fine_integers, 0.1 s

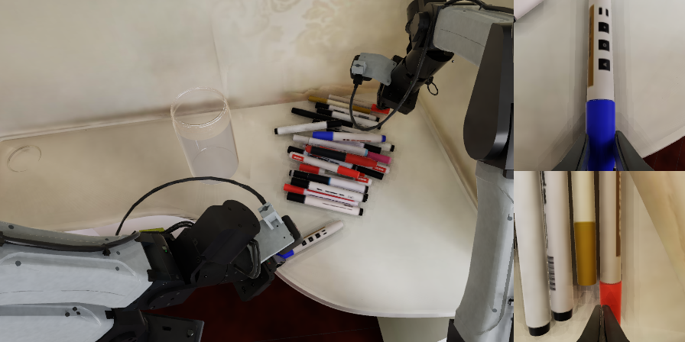R 507 -153 34, 23 23 -94, 96 -23 18, 1. L 156 28 14, 41 -55 -73, -80 -60 0, 16. Camera -57 -6 600, 54 13 -83, 15 -99 -6
50681,-15322,3447,-23850,-19263,-5151,114,15647,2776,1360,23693,-11902,9329,1648

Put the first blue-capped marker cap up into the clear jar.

50635,-15320,3436,-23838,-19264,-5126,196,15652,2769,1360,23680,-11888,9350,0
